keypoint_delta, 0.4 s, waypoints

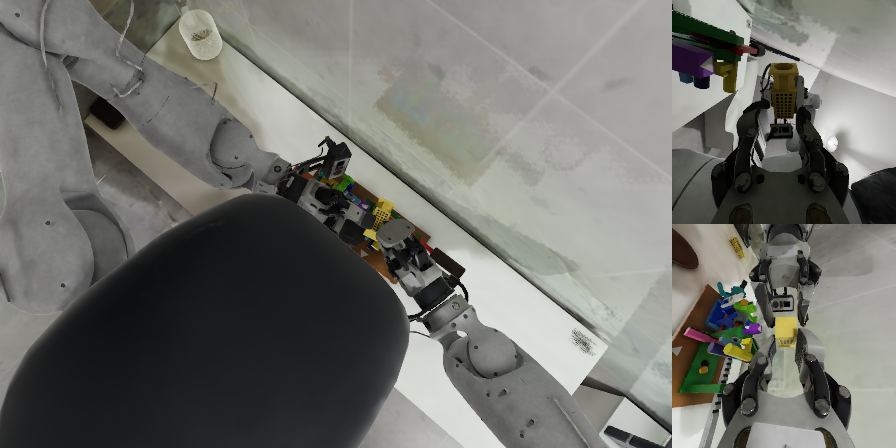R 78 774 132, -58 9 81, 22 -94 26, 27. L 46 769 136, 89 9 -44, 22 -94 25, 33. Camera 994, 0 98 18, 100 0 0

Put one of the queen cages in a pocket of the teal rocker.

R500500500506475507494525493 L502500500493530493508468510
